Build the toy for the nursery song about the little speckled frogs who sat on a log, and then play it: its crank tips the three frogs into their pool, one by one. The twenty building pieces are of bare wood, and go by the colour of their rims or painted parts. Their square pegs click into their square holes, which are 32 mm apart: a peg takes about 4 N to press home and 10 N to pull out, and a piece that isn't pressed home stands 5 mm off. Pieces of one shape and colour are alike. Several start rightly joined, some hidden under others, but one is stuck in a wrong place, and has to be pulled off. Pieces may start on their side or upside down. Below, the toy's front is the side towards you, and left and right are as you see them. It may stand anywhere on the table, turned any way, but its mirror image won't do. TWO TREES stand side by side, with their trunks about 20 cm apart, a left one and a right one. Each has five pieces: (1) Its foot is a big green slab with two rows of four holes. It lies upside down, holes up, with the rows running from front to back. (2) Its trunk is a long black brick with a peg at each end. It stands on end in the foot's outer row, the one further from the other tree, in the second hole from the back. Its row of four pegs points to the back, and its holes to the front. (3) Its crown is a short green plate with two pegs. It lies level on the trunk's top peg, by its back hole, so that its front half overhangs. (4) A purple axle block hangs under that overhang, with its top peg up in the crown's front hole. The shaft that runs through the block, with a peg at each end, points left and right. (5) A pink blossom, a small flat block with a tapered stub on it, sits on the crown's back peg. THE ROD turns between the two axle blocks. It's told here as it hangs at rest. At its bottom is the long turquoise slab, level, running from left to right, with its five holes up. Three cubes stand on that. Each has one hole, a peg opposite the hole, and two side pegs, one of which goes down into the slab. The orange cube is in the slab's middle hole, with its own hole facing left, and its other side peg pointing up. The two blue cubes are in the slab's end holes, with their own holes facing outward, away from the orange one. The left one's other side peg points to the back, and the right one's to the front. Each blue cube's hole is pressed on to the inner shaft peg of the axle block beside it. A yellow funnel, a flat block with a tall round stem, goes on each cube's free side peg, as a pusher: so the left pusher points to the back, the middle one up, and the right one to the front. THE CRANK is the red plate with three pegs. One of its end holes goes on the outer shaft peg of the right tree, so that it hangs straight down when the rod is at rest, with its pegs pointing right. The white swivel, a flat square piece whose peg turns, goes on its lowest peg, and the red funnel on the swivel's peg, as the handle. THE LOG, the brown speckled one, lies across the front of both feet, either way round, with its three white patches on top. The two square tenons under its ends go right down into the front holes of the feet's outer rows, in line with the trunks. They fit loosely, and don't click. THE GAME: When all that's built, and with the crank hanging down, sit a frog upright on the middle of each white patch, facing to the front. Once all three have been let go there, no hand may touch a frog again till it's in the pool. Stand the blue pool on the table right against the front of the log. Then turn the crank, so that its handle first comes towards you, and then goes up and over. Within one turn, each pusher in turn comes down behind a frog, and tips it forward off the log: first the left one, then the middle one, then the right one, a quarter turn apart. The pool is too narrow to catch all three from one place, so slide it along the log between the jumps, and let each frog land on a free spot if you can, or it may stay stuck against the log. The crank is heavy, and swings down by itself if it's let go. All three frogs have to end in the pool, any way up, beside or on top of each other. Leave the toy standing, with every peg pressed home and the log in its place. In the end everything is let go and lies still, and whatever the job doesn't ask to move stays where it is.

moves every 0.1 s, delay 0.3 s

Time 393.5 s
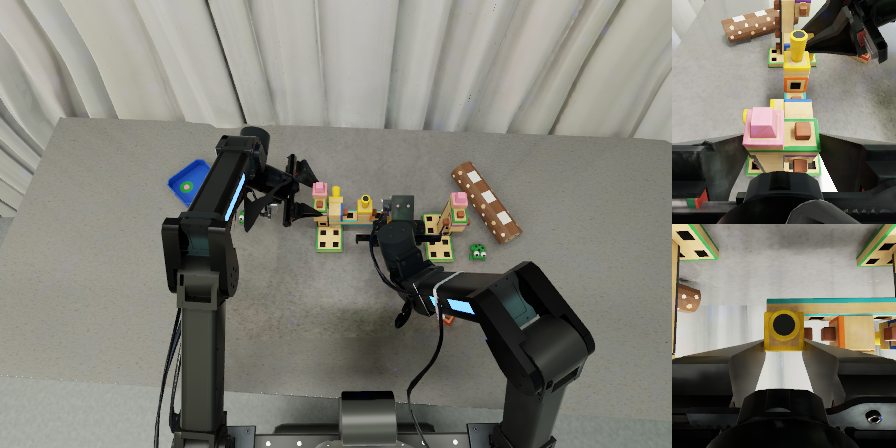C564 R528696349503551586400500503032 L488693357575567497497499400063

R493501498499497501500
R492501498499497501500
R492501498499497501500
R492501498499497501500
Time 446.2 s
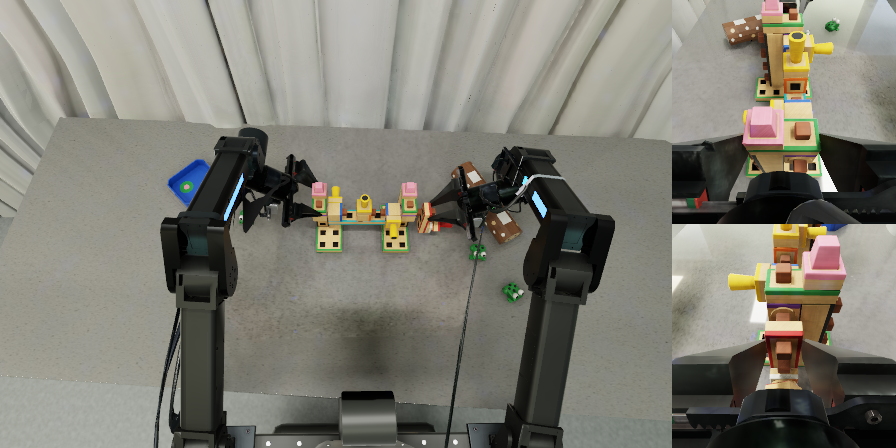C564 R546697351414550499498500600031 L488693357576565497497499400063

R496496501499500503490
R496496501499500503490
R496496500499500503490
R496499499499501503490
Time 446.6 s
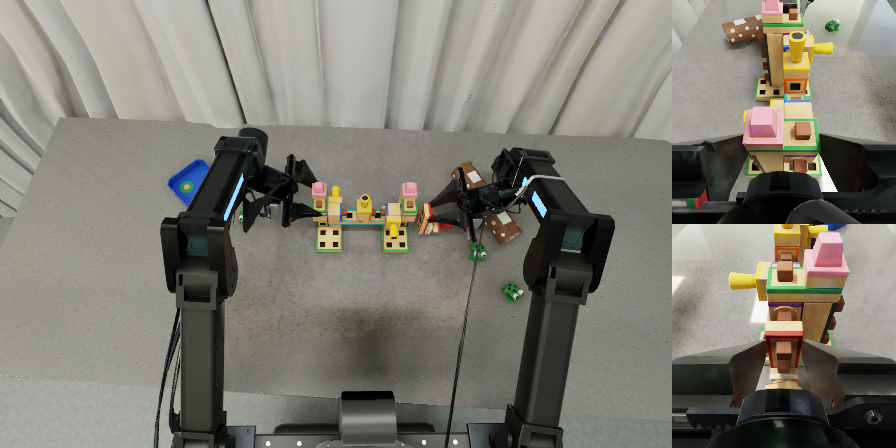C564 R546698351414550499499500600031 L488693357576565497497499400063

R496499499499501503490
R496498500499500503490
R496495501500500503490
R496496501499500503490
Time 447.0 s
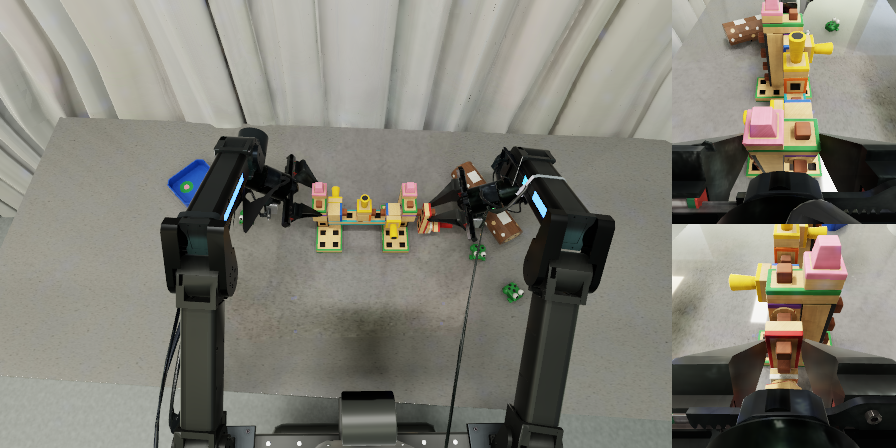C564 R546698351414550499499500600031 L488693357576565497497499400063

R496498500499500503490
R496498500499500503490
R496499499499500503490
R496499499499501503490
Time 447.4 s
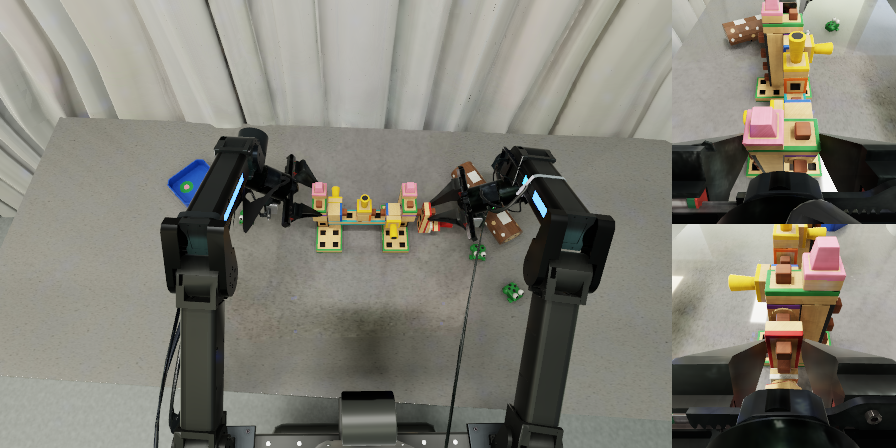C564 R546697352414550499499500600031 L488693357576565497497499400063

R495498499499501504490
R494497500499501504490
R494495501500501504490
R493494501500501504490
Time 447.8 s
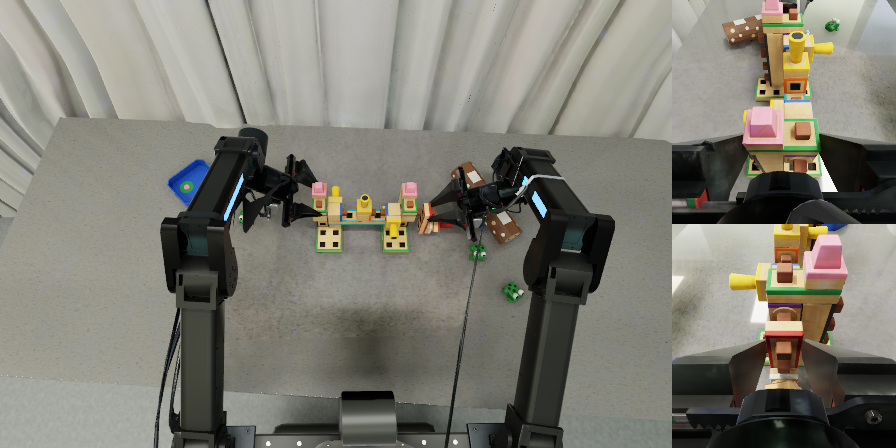C564 R546698351414550499498500600031 L488693357576565497497499400063

R492494501500500504490
R491494502500500504490
R491494502499501504490
R491495501499501504490
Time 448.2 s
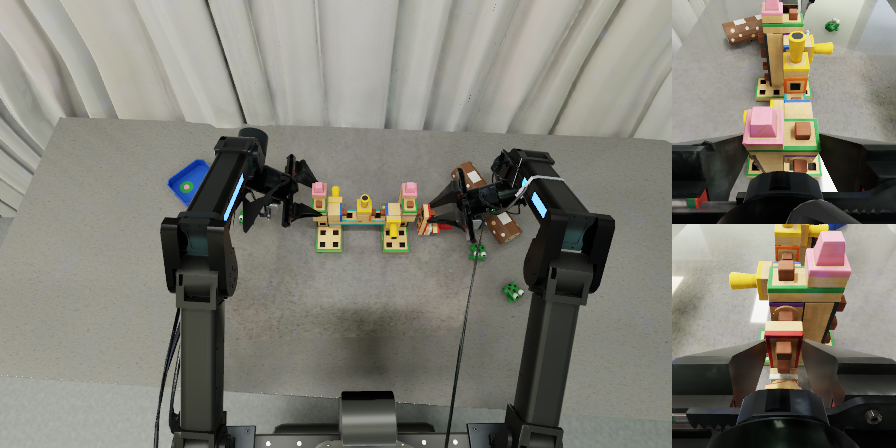C564 R546698351414550499499500600031 L488693357576565497497499400063

R491494501500501504490
R489494501500500504490
R490494501500500504490
R491494501500500504490
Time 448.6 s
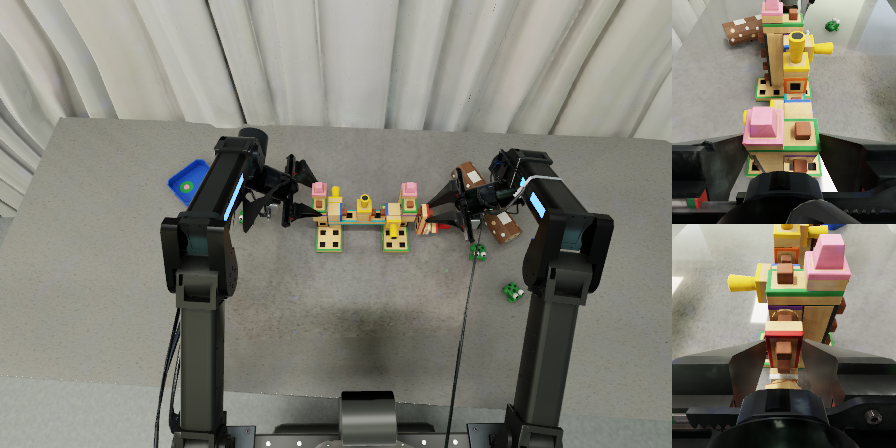C564 R545698351414551499499501600031 L488693357576565497497499400063

R491494501500500504490
R491494501499500504490
R492494501499500504490
R492494500500500504490
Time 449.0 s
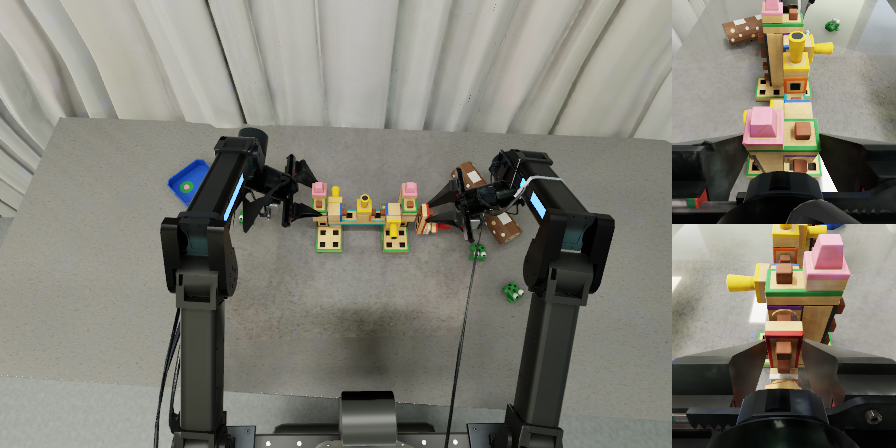C564 R545698351414551500500500600031 L488693357576565497497499400063

R492495500499500505490
R491495500499500505490
R491495500499500505490
R491495499499500505490
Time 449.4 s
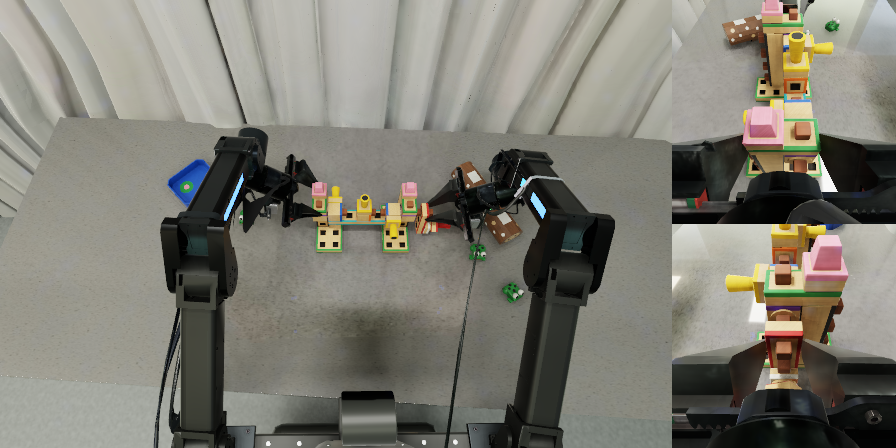C564 R545698351414551500500500600031 L488693357576565497497499400063

R491495500499500505490
R491495500499499505490
R491495500499499505490
R491495499499500505490
R491496499499500505490
R491496499499500504490
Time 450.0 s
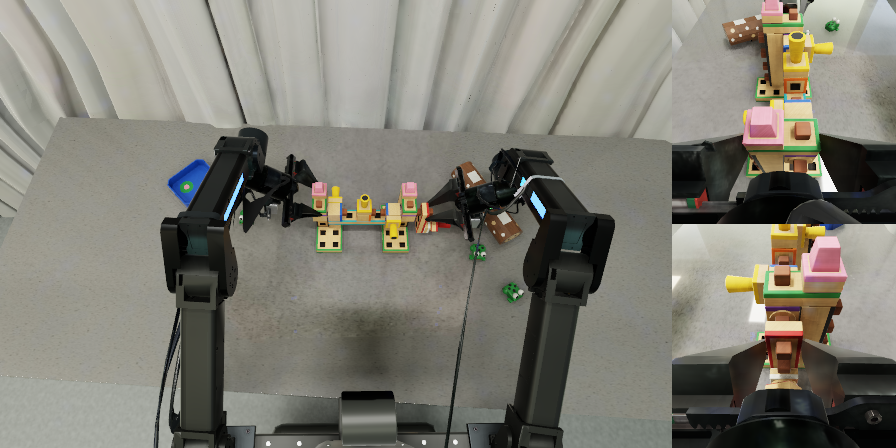C564 R545698352414551500500500600031 L488693357576565497497499400063

R491495500499500504490
R491495500499500504490
R495494500500500504490
R498494500500500505490 L500501500
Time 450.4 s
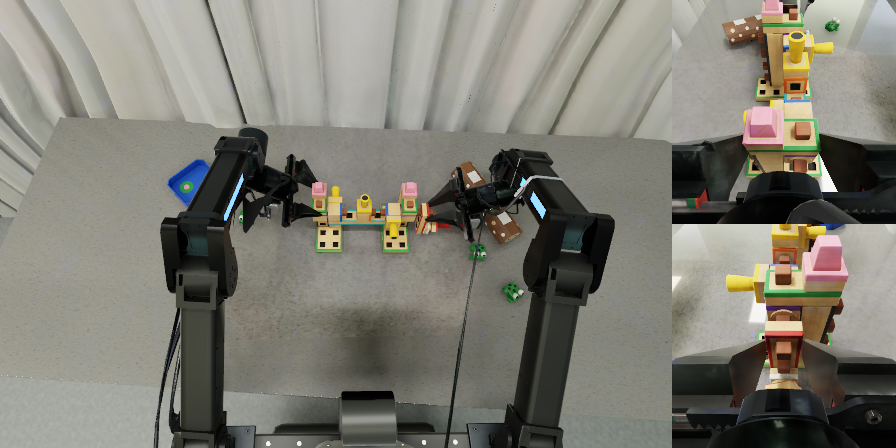C564 R545698351414551500500500600031 L488693357576565497497499400063

R496494500500499505490
R495494500499500504490
R496496499498500504490
R495496499499500504490
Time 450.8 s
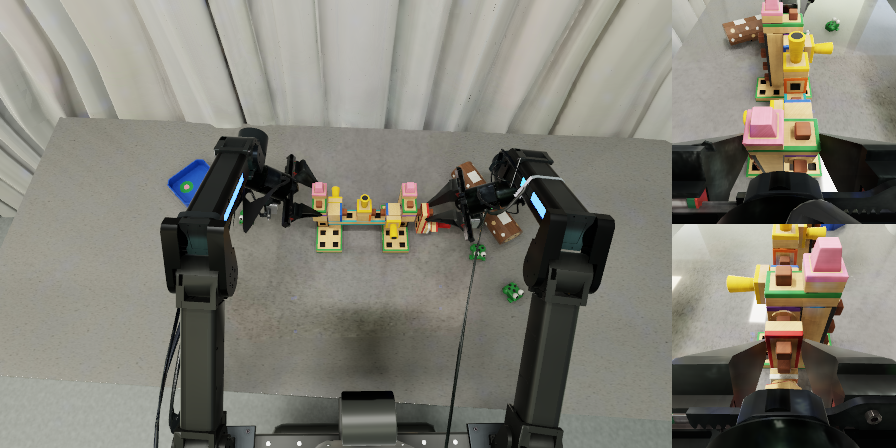C564 R545697351414551500499500600031 L488693357576565497497499400063

R494497500499500504490
R493497500499501504490
R491497500499501504490
R490496500499500504490
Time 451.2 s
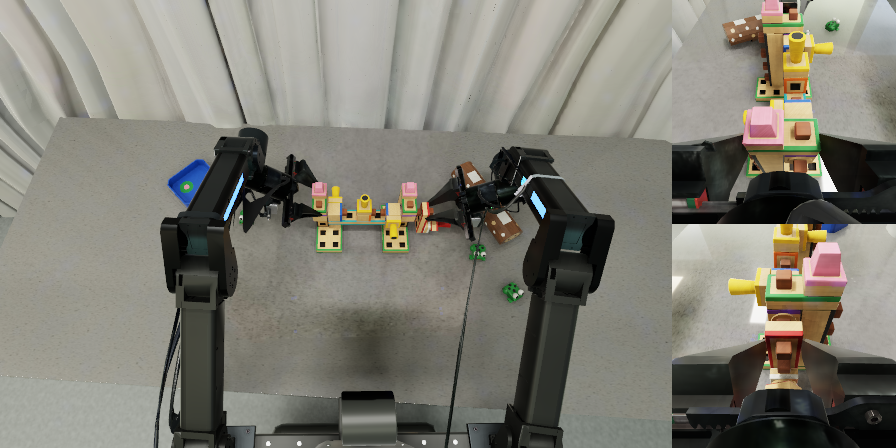C564 R545697351414550499499500600031 L488693357576565497497499400063

R489495501499500504490
R491495501499500504490
R493495501499501504490
R494496500500500504490
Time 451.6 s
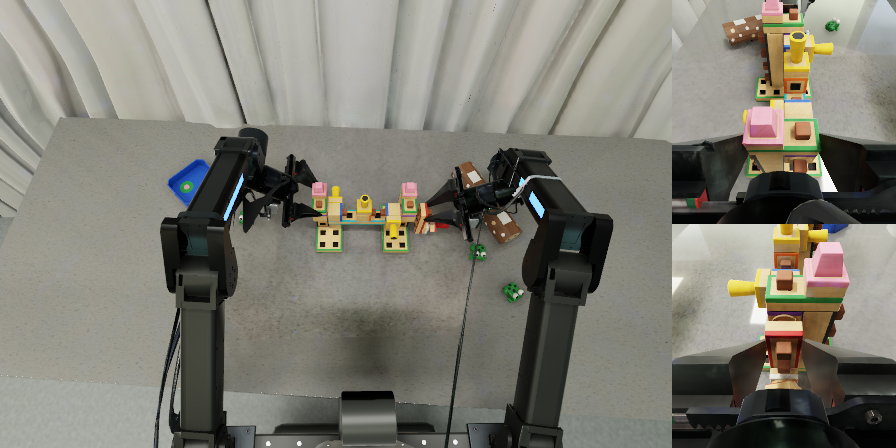C564 R544697351413550499499500600031 L488693357576565497497499400063

R493496501500500504490
R493495501500500504490
R494495501500500504490
R493495501500500504490
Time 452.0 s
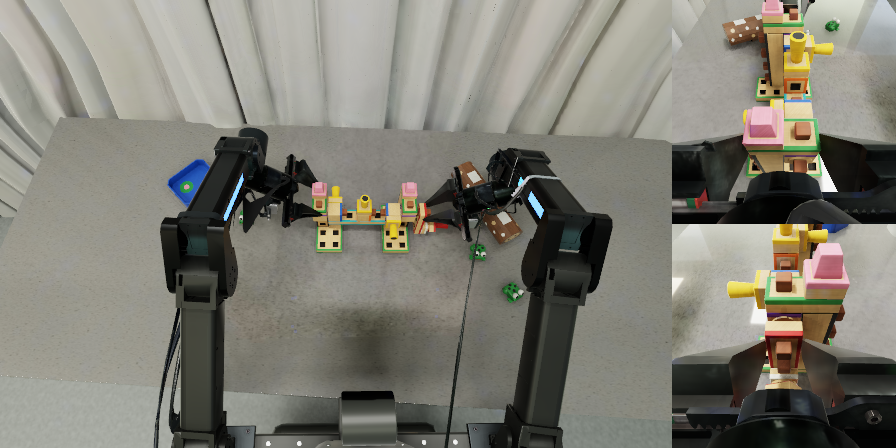C564 R544697351414550499499501600031 L488693357576565497497499400063

R493495500500500504490
R493496500500500504490
R493496501500500504490
R493495501500500504490
R494495501499500504490
R494496500499500504490
R493495500499500504490
R493495500500500504490
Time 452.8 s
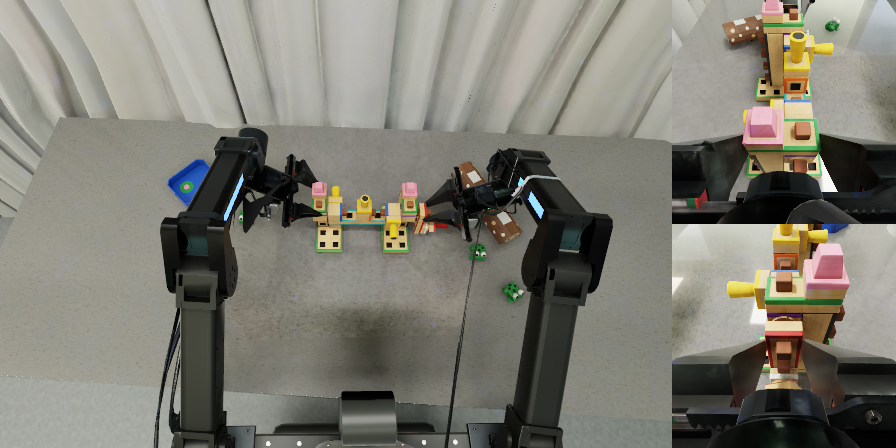C564 R544697351414550499499500600031 L488693357576565497497499400063

R493496500500500504490
R493495501500500504490
R493495500499500504490
R493495500499500504490
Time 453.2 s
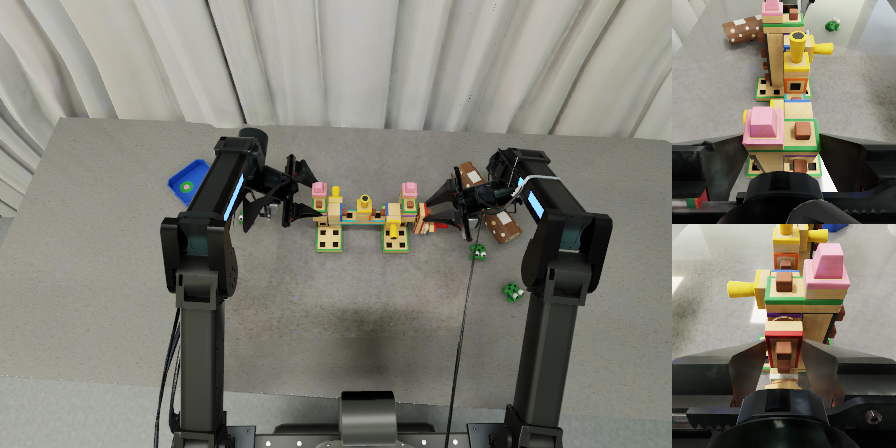C564 R544697351414551499499500600031 L488693357576565497497499400063

R493495500499500504490
R494495500499500504490
R493496500499500504490
R494496500499500504490
R494495500500500504490
R494495500500500504490
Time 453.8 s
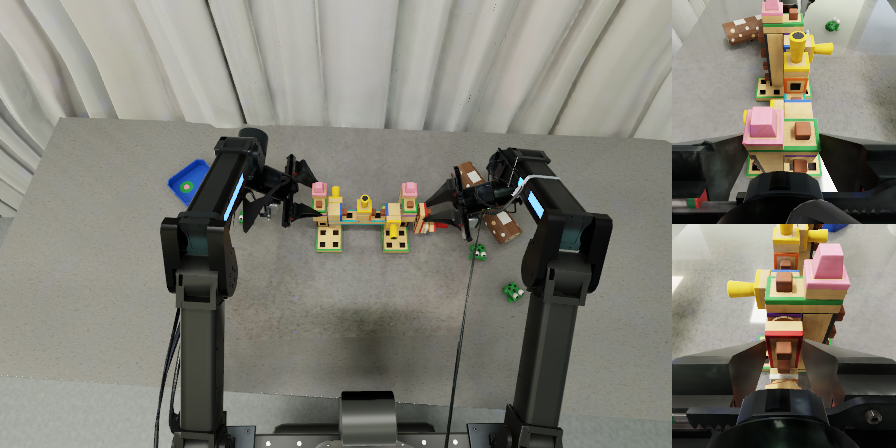C564 R544697351414551499499500600031 L488693357576565497497499400063

R492495500500500505490 L503499499500500499490
R491494500500500505490 L505498499500501498490
R488493500500500506490 L507496498
R487493500500500506490 L510495498499501497490
R486492500500500506490 L512494497499502496490
R483491500500499507490 L514493497499502495490
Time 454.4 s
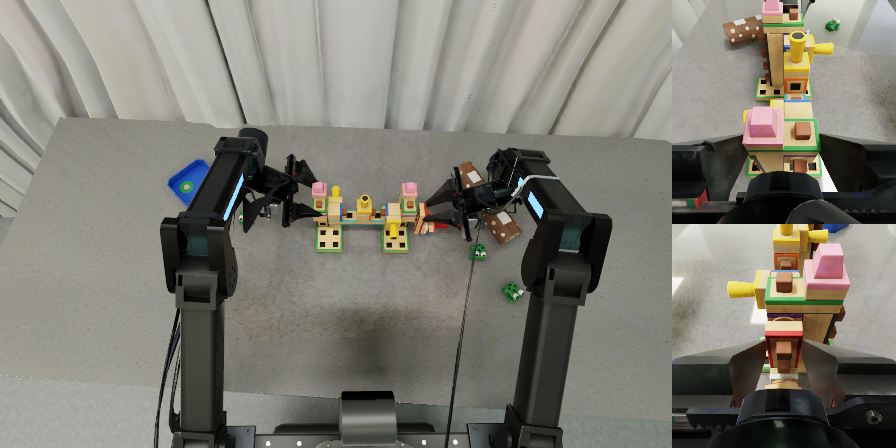C564 R543697351414550499499501600031 L488693357576565497497500400063

R482490500500499507490 L517492496499502493490
R481489499500499508490 L519490495499502492490
R481488499500499509490 L522489495499503491490
R479486499500498509490 L524488494499503490490
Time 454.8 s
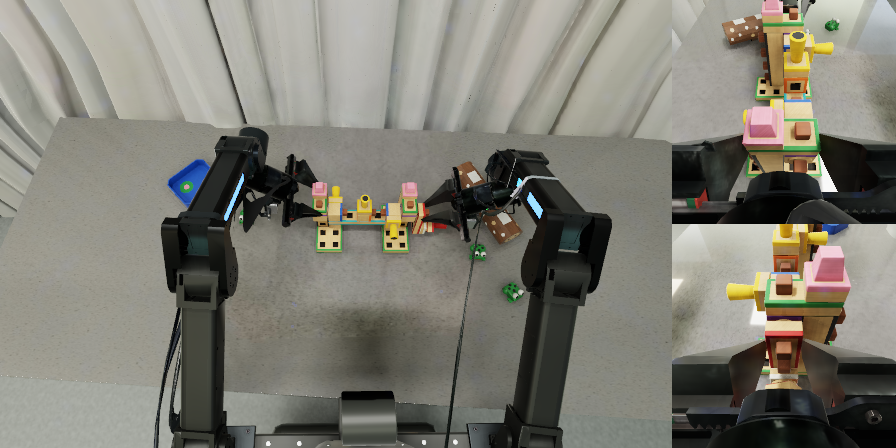C564 R543697351413550499499501600031 L488693357576565497496499400063

R479486499500498509490 L524488494499503490490
R479487499500498509490 L524488495499503490490
R479487498500498510490 L524488494499503490490
R479487498500498510490 L524488494499503490490
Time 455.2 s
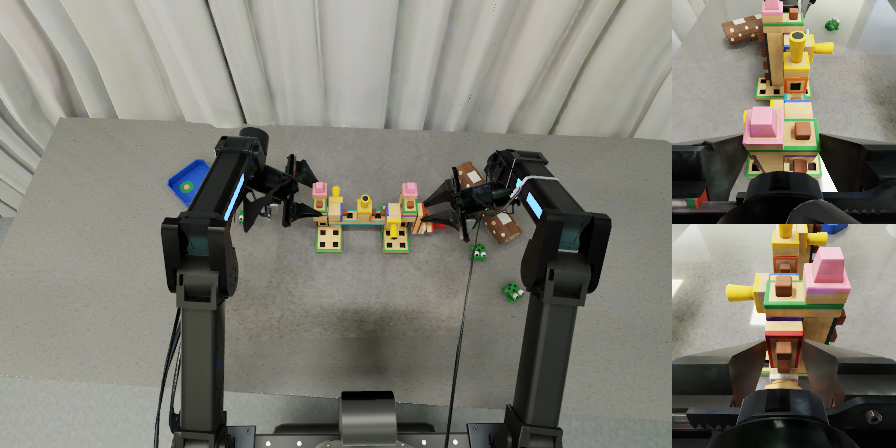C564 R542697351413550499500501600031 L488693357576565497497499400063

R483489499500499508490 L518490496499503492490
R487490499500500507490 L514493497499502494490
R487491500500499507490 L514493497499502494490
R489492500500499506490 L510494497500501496490
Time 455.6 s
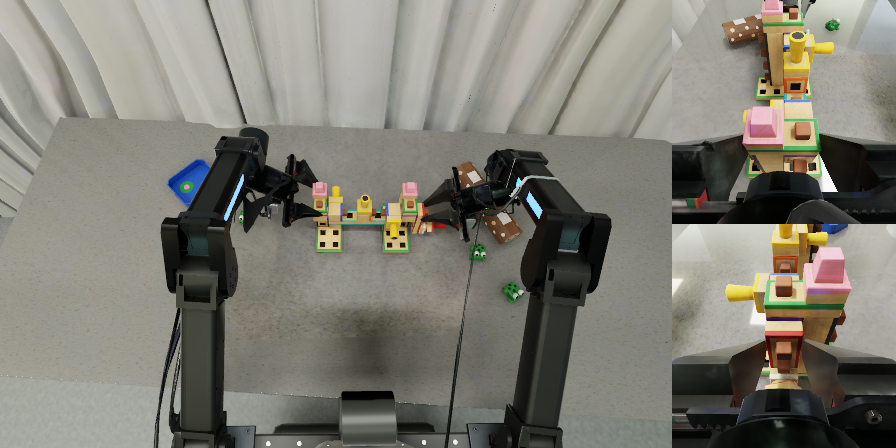C564 R542697351413550499500501600031 L488693357576565497497499400063

R491493500500500505490 L507496498500501497490
R493494500500500505490 L505497499
R493494500500500505490 L505497499499501497490
R495494500500500504490 L503498499500500498490
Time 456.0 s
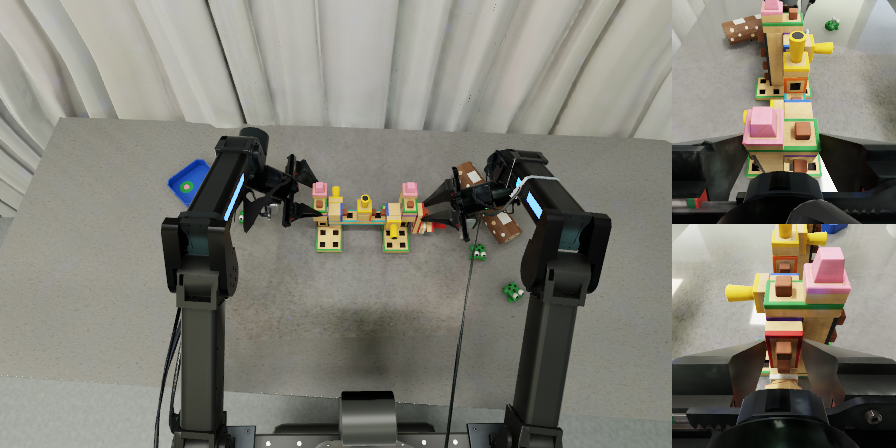C564 R542697351413550499500501600031 L488693357576565497496499400063

R497495501500500503490 L500499499500500499490
R497496501500500503490 L499500500500499500490
R496496500500500503490 L499500500
R497497500500500503490 L498501500
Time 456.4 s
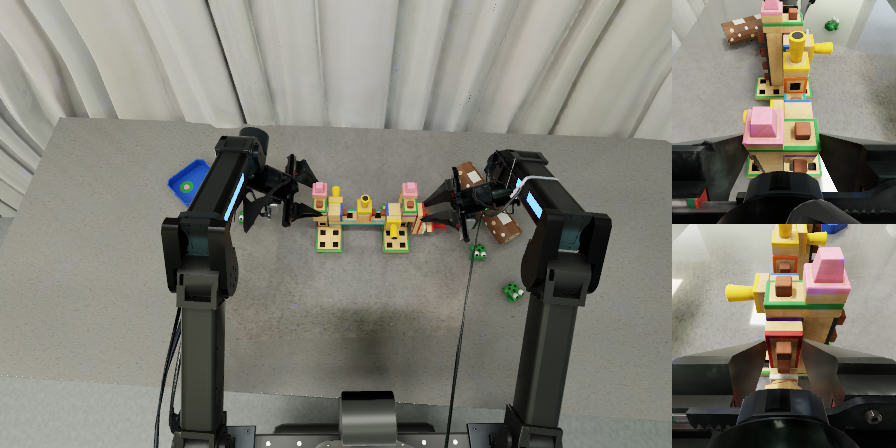C564 R542697351413550499500501600031 L488693357576565497496499400063

R497497500500500503490
R497497500500500503490
R497497500500500503490
R497497500500500503490
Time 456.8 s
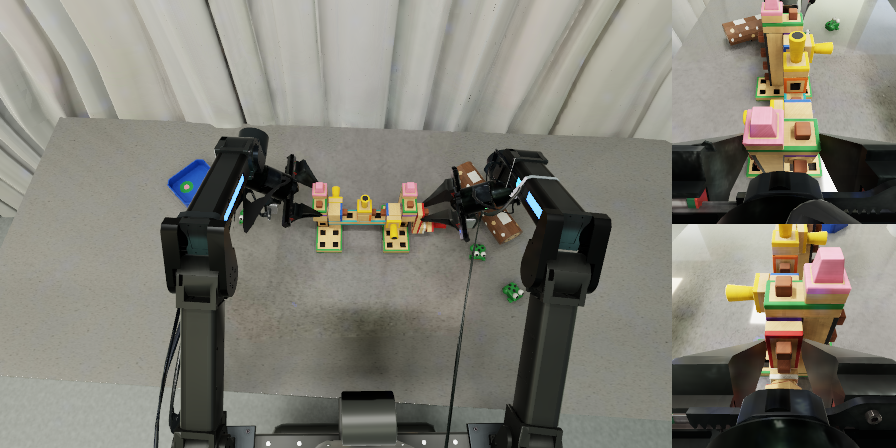C564 R542697351414550499499501600031 L488693357576565497497500400063

R497497500500500503490
R497497500500500503490
R497497500
R497497500
R497497500
R497497500
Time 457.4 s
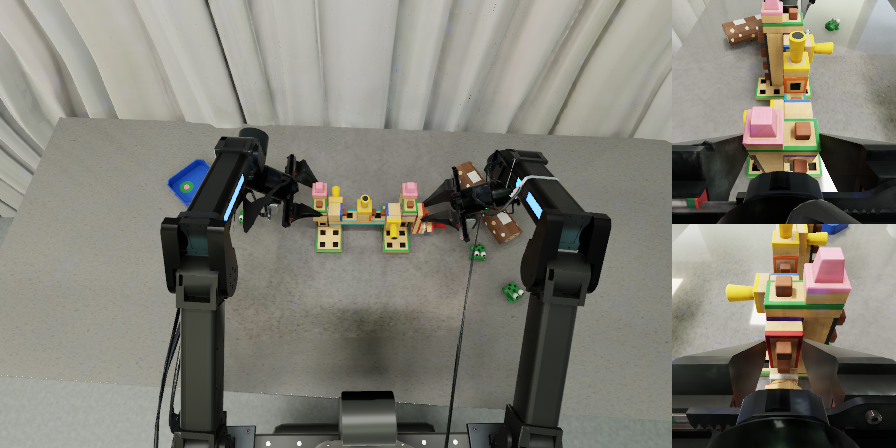C564 R542697351413550499499500600031 L488693357576565497497500400063

R497497500
R497497500
R497497500
R497497500
R498497500
R498497501
R499497501
R499497501
R498497501
R498497501
R499497501
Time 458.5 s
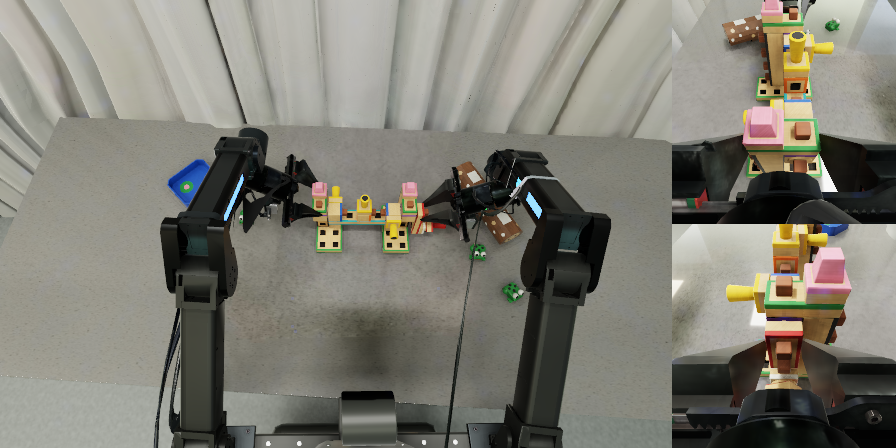C564 R542697351413549499499501600031 L488693357576565497497500400063

R499497501
R499497501
R499497501
R499497501
R497497500499501503490
R496496500499500504490
R497496500500500503517
R498495501500500502517
R498497501500500501515
R504505500500500496500
R504505500500500496500
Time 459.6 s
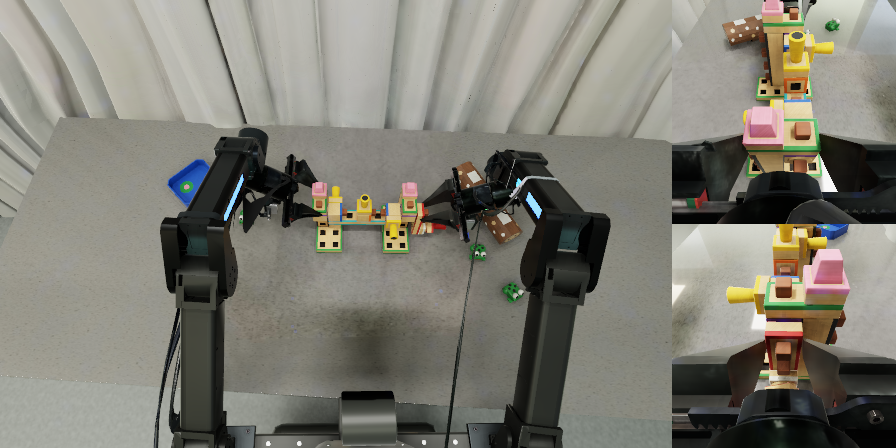C564 R541696351411545499500502600038 L488693357576565497497500400063

R504506500500500496500
R504506500501500495500
R504506500501499495500
R504506500500499495500
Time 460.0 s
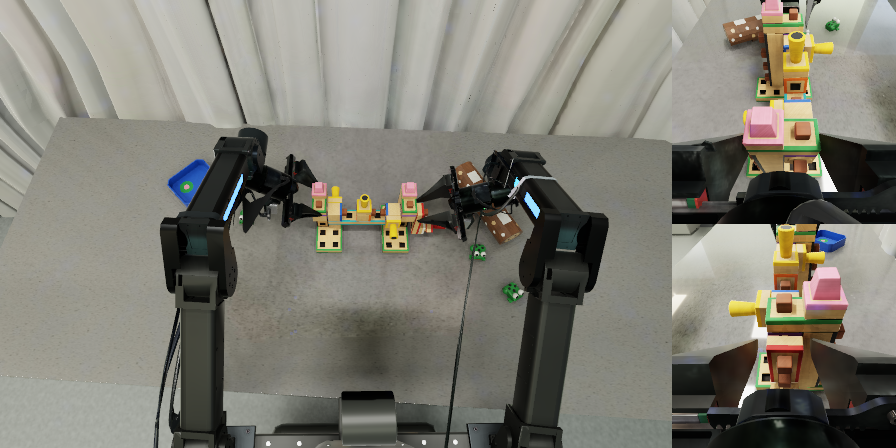C564 R540695351409543499500502600047 L488693357576565497497500400063

R504506500500499495500
R504507500500499495500
R504508499500499495500
R504508499500500495500
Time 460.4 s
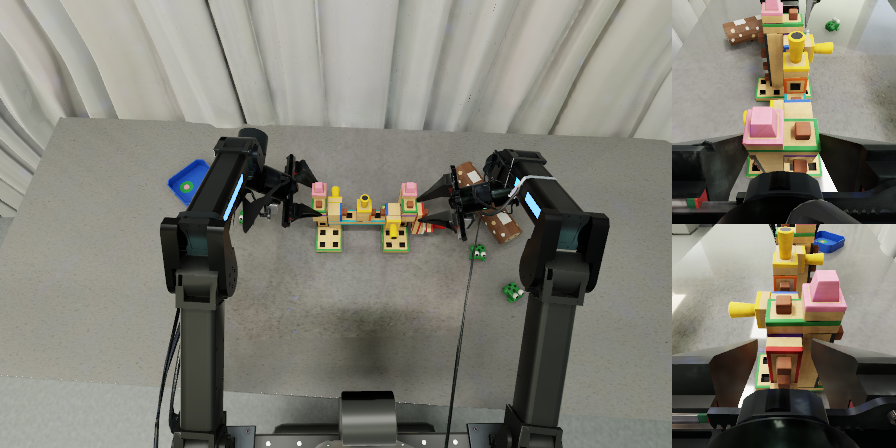C564 R540694351409542500500501600047 L488693357576565497497500400063

R504508499500500495500
R504508500500499494500
R504508499500499494500
R504508499500499494500
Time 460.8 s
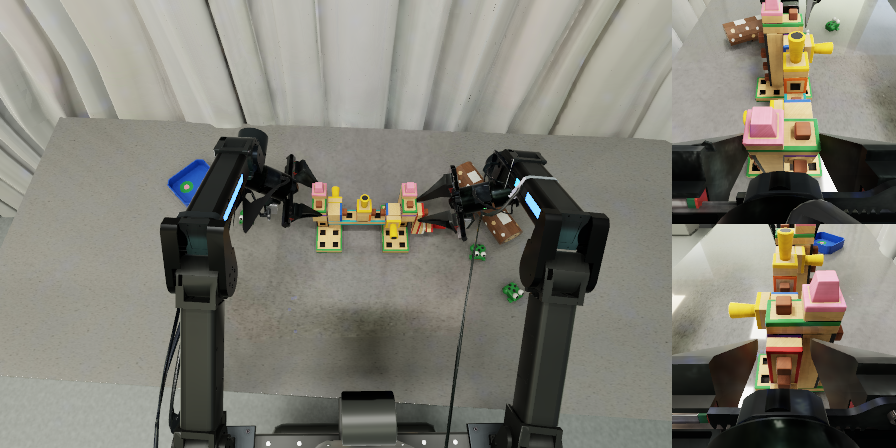C564 R540694351409542500500501600047 L488693357576565497497500400063

R504508499499499495500
R504508499499499495500
R504508499499499495500
R504508499500499495500
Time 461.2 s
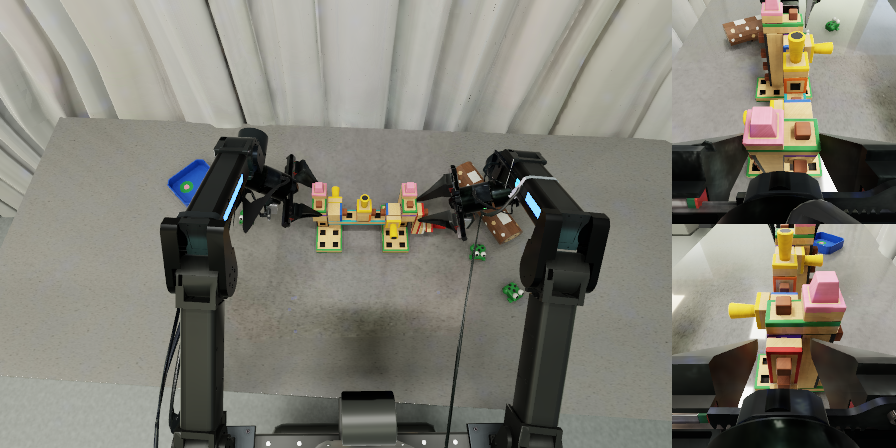C564 R540694351409542500500501600047 L488693357576565497497500400063

R504508499500499494500
R504509499500499494500
R504509499500499495500
R504509499500499495500
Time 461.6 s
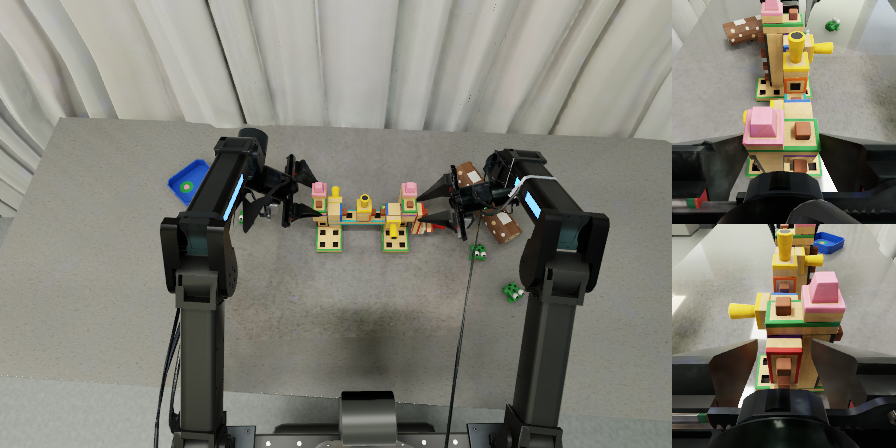C564 R540694351409542500500501600047 L488693357576565497497500400063

R504508499500499494500
R504508499500499495500
R504509499500499495500
R504509499500499494500
R504508499500499495500
R504509499500499495500
R504509499500499495500
R504508499500499494500
R504508499500499495500
R504509499500499495500
R504509499500499495500
R504508499500499494500
R504508499500499495500
R504509499500499495500
R504509499500499495500
R504508499500500495500
R504508499500499495500
R504509499499499494500
R504509499499499494500
R504509499499499494500
R504509499500499494500
R505510499500499494500
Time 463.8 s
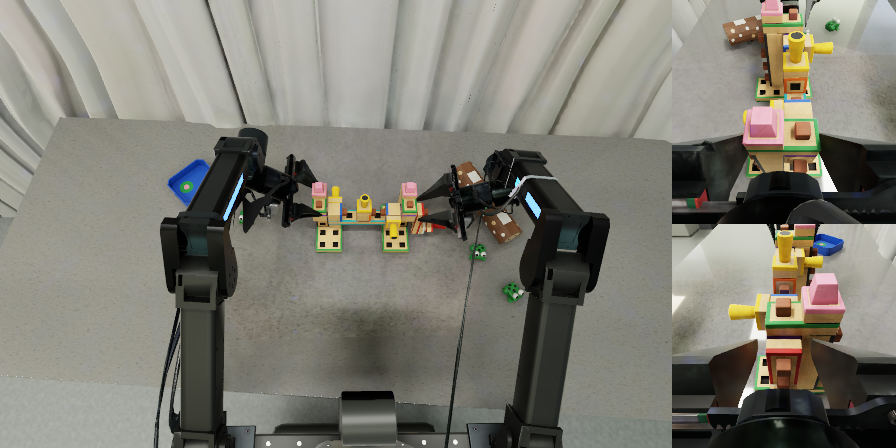C564 R540693351409541500500501600047 L488693357576565497497500400063

R505510499500499494500
R505510499499499494500
R505510499499499494500
R505510499499499494500
R505510499500499494500
R505511499500499494500
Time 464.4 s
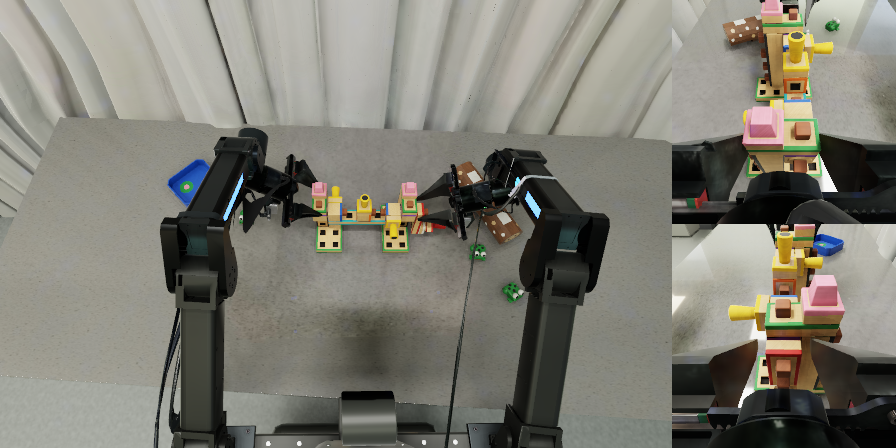C564 R540693352409541500500501600047 L488693357576565497497500400063

R505511499500499494500
R505511499500499494500
R505510499500499494500
R505511499500499494500
R505510499500500494500
R505510499500500494500
R505510499499499494500
R505510499499499494500
R505510498499499494500
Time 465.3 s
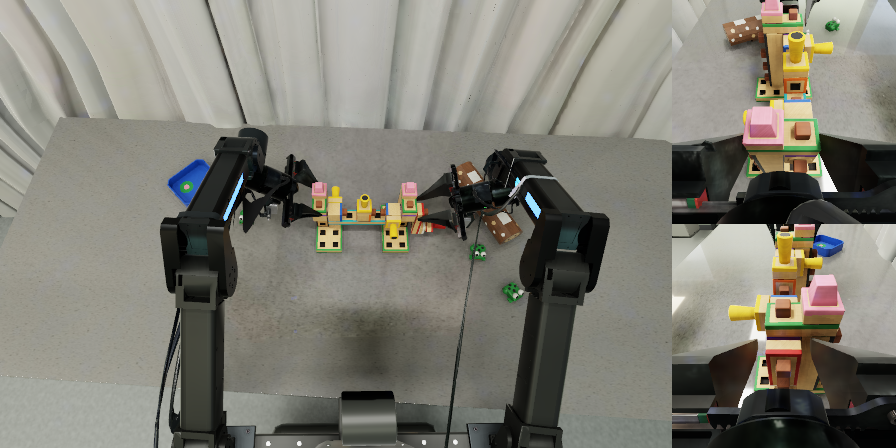C564 R540693352409541500500500600047 L488693357576565497497500400063

R504510498499499494500
R505510498499499494500
R505510498499499494500 L500499500
R504510498499499494500 L500497500
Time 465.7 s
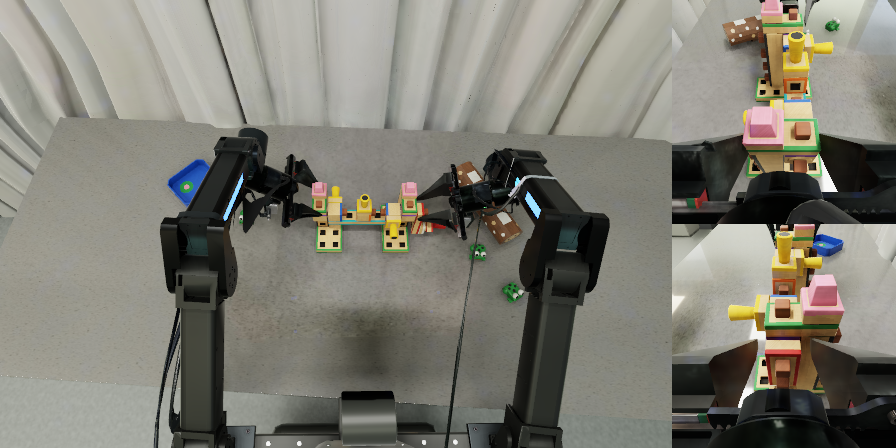C564 R540693352409541500500500600047 L488693357576565497497500400063

R505510498499499494500 L500497500500500500517
R505510498499499494500 L500498500500500500517
R504510498499499494500 L501497500500500500514
R505510498499499494500 L502494500
R505510498499499494500 L502495501
R504510498499499494500 L502495501
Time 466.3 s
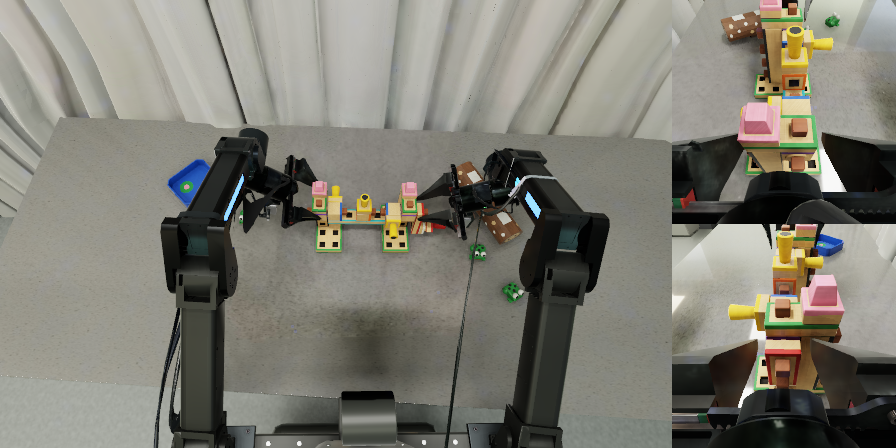C564 R540693352409541500500500600047 L487694356575566497496499400077

R505510498499499494500 L502494501
R510507498499500494500 L498491501
R515504498499499494500 L493487501
R524500498500499493530 L487481501
R531497498501498493530 L483474501500500496500
R531499495504494488517 L481466499501501496460
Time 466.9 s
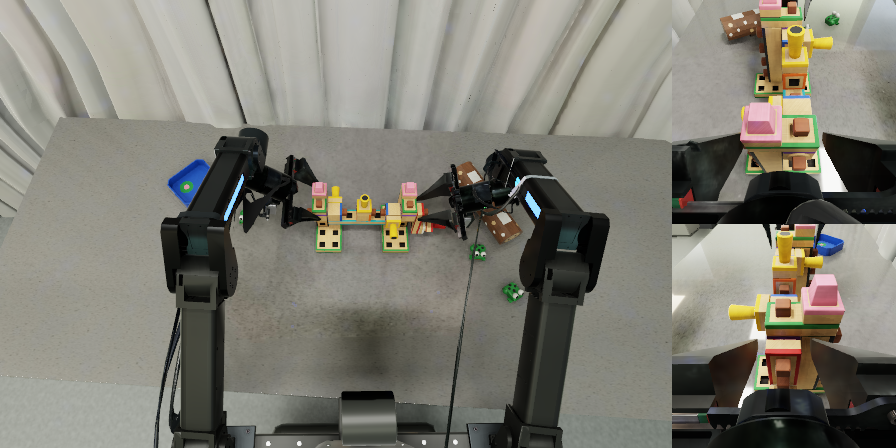C564 R540693352409542500500500600047 L487694356574568497496500400078

R526501492507490485500 L480463497502503497460
R521504490508488483500 L477471487504505501460
R521506489508488483500 L476480478505506504478
R519507490506491486500 L485484482505505503490
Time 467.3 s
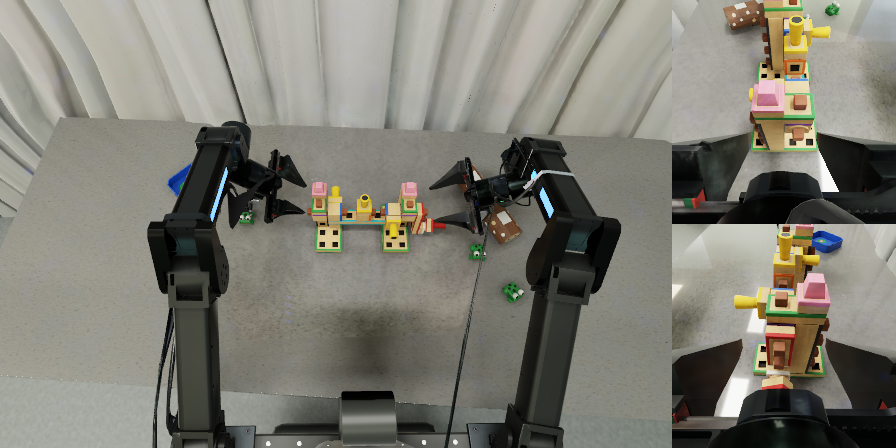C564 R548689352411546499496495600076 L477690357570571497496500400056

R517505490507491486500 L483488492507506503500
R516506488508490486500 L477496495508507505500
R515507489507491486500 L479498495507506505500
R515510493508490486500 L476498500509506507500
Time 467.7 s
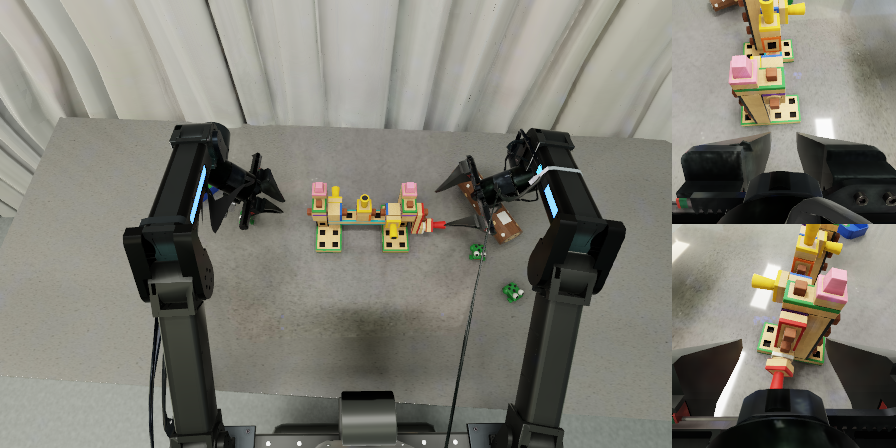C564 R552689349418557493483486597076 L466687351561579495490502401025

R516512494509488484500 L475499505510508508500
R515511495508490486500 L482497506509507505500
R516511500508490486500 L480498507508507506500
R518511505509488484500 L476500509509507508500
